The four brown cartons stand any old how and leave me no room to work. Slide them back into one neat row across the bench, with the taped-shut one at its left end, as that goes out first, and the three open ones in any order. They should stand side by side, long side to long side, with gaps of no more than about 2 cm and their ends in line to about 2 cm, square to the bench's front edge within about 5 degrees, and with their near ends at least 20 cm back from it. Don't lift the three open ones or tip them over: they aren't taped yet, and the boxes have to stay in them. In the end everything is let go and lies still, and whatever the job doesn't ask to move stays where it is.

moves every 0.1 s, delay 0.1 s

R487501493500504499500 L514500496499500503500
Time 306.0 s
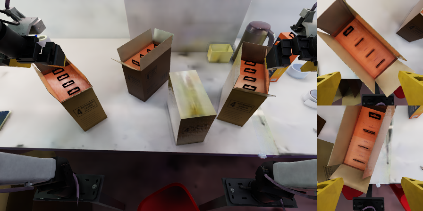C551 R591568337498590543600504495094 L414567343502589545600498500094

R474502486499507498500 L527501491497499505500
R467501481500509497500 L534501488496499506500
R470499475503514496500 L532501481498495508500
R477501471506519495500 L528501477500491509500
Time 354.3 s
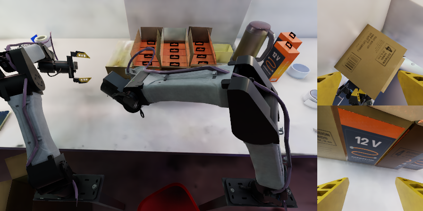C551 R489608354515557581596473501076 L414614402586532539503420560093

R534482487486496499506
R541479486485496499500
R533480489488497500500
R533480488488497501505
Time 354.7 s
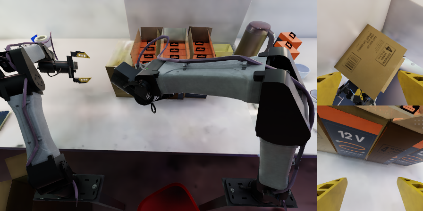C551 R499603352516564575595470505081 L414614402586532539503420560093

R535483486486497501505
R541483484484497501500
R533484487487497502500
R534483487488497503506
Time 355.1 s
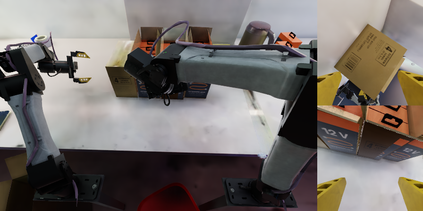C551 R509597350516571568596471507086 L414614402586532539503420560093

R535485485487496504506
R540484483485496504500
R531485485488496504500
R530484485488497506500
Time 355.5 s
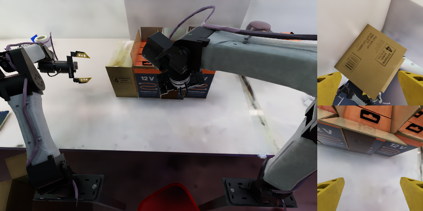C551 R521591348515577562596474509091 L414614402586532539503420560093

R531485483488497506500
R536483482487497508500
R529484484490497507500
R529483483490497509500
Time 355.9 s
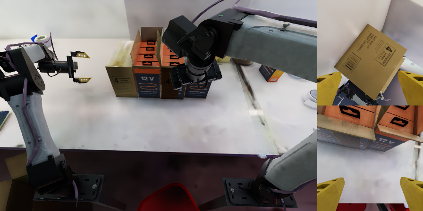C551 R531586346513583554597479509091 L414614402586532539503420560093

R528483482490496510500
R533480481489497512500
R526481484492497511500
R523478483494497512500
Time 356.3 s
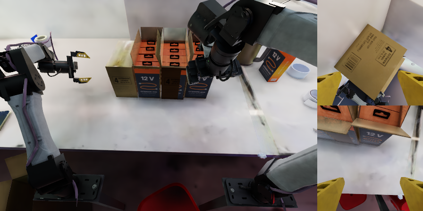C551 R543582343509588547599486507091 L414614402586532539503420560093

R520478483495496513500
R522477484495497514500
R522476485497498513500
R515479485498497513500
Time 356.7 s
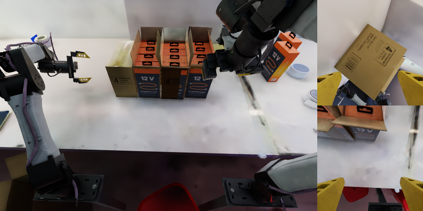C551 R552577341504591542600494504091 L414614402586532539503420560093

R509483486499496512500
R505485488499496511500
R503485490500496510500
R501485491501496509500
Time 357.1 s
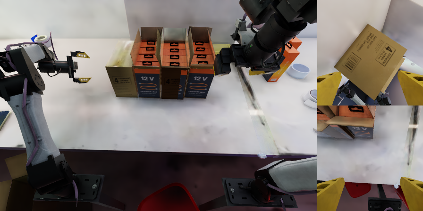C551 R558574338499592540600500502091 L414614402586532539503420560093

R501486491501496508500
R501486491502496508500
R502486492502497508500
R501486493503497508500
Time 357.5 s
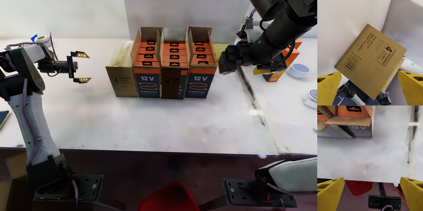C551 R560572338497592538600503502091 L414614402586532539503420560093

R498487494503497508500
R495488494503496507500
R494489495503496506500
R494490495503496506500
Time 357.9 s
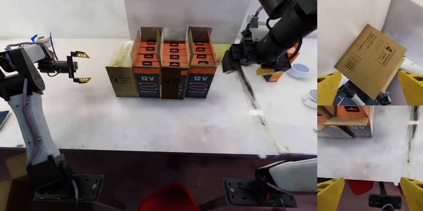C551 R561571337495592538600505501091 L414614402586532539503420560093

R494490496503496506500
R494490496503496506500
R495491496503497505500
R496494498503498503500
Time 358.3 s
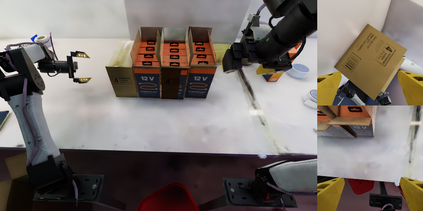C551 R561570336492592539600508503091 L414614402586532539503420560093

R498497500
R499500502
R499501503
R500501503
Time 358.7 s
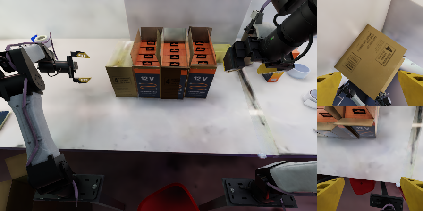C551 R560568335489591540599510504091 L414614402586532539503420560093

R500501503
R500501502
R500502502
R500502501
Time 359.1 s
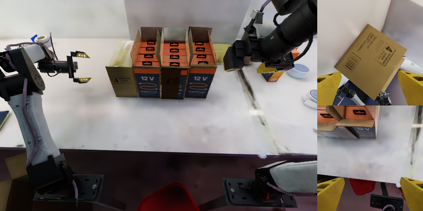C551 R560568336489591541599510504091 L414614402586532539503420560093

R500502501
R500502500
R500502500
R500502500
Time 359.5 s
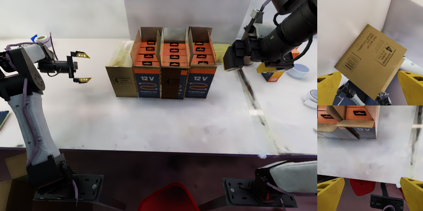C551 R560568336489590541599510504091 L414614402586532539503420560093

R500502500
R500502500
R500502500
hold
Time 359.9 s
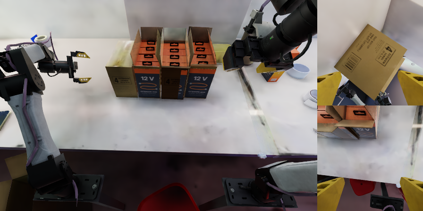C551 R560568336489591541599510504091 L414614402586532539503420560093

hold
hold
hold
hold
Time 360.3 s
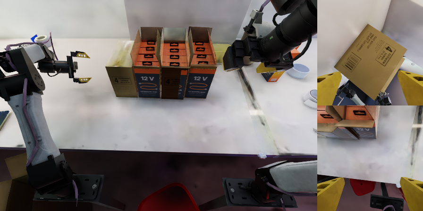C551 R560568336489591541599510504091 L414614402586532539503420560093

hold
hold
hold
hold
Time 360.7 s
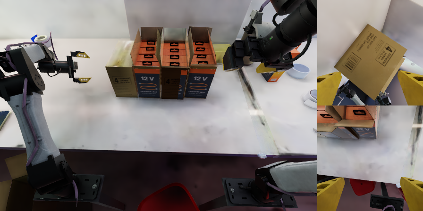C551 R560568336489591541599510504091 L414614402586532539503420560093

done
